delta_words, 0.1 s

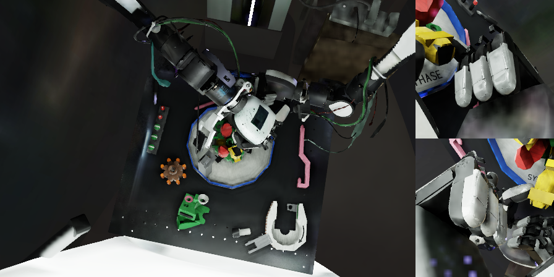R 87 1072 306, 1 98 17, -82 -9 57, 90, tips 13 131 73, 16 14 81, 16 74 8, 35 72 0, 52 73 -14. L 111 1123 349, -61 56 -56, -72 -10 69, 27, tips 33 -95 68, 30 -40 70, 21 -72 11, 36 -69 -3, 50 -67 -14. Camera 1182, 0 97 25, 100 0 0

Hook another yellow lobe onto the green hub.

R right 0 open 5t500500500i500501500 L left 1 down 2 near 3 tipaway 0 close 27t500500500i500500500
